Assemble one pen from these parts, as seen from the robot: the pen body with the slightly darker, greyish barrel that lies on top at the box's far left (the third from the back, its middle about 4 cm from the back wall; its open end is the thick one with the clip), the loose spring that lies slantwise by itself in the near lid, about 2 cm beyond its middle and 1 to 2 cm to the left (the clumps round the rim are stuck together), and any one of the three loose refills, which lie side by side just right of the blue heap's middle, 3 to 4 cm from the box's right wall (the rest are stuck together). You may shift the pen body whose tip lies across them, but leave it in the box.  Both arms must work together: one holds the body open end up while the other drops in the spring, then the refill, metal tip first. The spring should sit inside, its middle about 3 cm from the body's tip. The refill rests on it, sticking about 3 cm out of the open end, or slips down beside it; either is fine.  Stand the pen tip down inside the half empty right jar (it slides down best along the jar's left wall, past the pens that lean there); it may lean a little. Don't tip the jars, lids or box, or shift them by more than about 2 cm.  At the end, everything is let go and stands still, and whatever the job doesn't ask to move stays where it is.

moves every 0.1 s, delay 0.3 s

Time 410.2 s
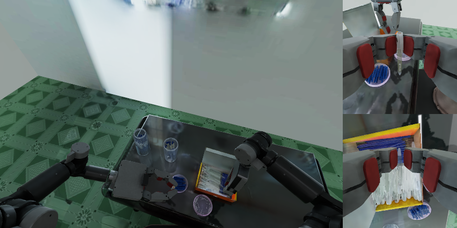C548 R574719319495600493451492413021e599613269 L507690310593537495494500400014e404613270 E500548

Le499506491
Le499506491
Le499506491
Le499506491
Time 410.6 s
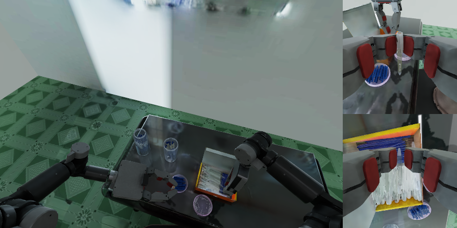C548 R574719319495600493451492413021e599613269 L507690310593537495494500400014e404613270 E500548

Le499506491
Le499506491
R500501500 Le500506491
R500502500 Le500506491
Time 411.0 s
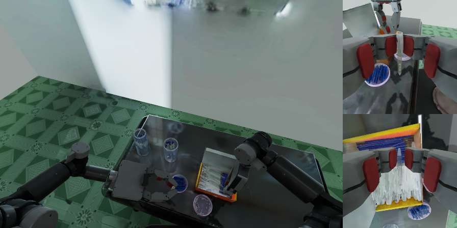C548 R574719319495600493451492413023e599613269 L507690309593537495494501400014e404613270 E500548

R500503500 Le499506491
R500503500 Le499506491
R500502500 Le499506491
R500502500 Le499506491
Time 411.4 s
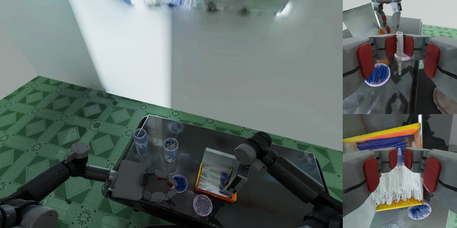C548 R574720319495600493451492413023e599613269 L507690310593537495494500400014e404613270 E500548

R500502500 Le499506491
R500503500 Le500506491
R500503501 Le500506491
R500502500 Le499506491
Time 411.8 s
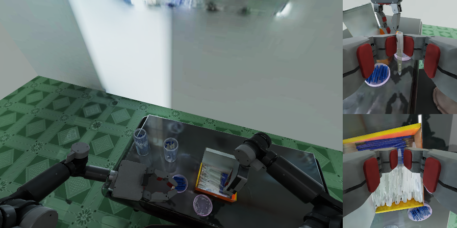C548 R574721319495600493451492413022e599613269 L507690310593537495494500400014e404613270 E500548

R500502500 Le499506491
R500502500 Le499506491
R500502500 Le499506491
R500503500 Le499506491
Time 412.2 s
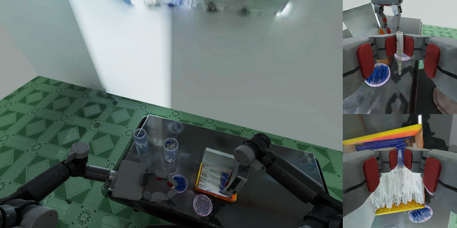C548 R574722319496600493451492413021e599613269 L507690310593537495494500400014e404613270 E500548

R500503500 Le499506491
R500503500 Le500506491
R500502500 Le500506491
R500502500 Le499506491
